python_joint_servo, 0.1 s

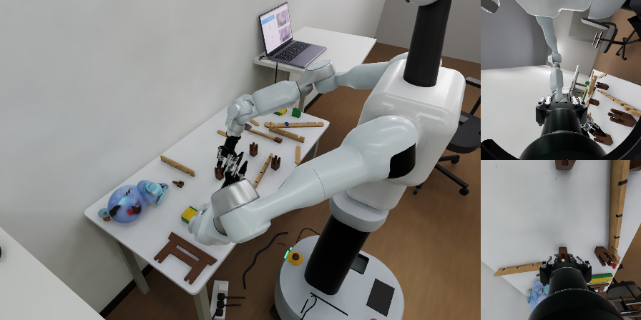R joints 6 78 -64 50 -142 29 43, 594 63 35, 8 47 -88, -98 19 1, 30. L joints -10 -37 99 -75 45 -41 -79, 428 128 247, 17 -97 20, -21 -23 -95, 43. Camera -2 800 962, 41 -62 -67, -84 -55 0
right.servo_j([0.113, 1.354, -1.114, 0.878, -2.473, 0.513, 0.742])
right.gripper.move(0.030)
left.servo_j([-0.170, -0.641, 1.725, -1.312, 0.793, -0.720, -1.387])
left.gripper.move(0.043)

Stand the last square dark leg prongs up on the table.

right.servo_j([0.114, 1.357, -1.114, 0.879, -2.475, 0.513, 0.739])
right.gripper.move(0.000)
left.gripper.move(0.044)
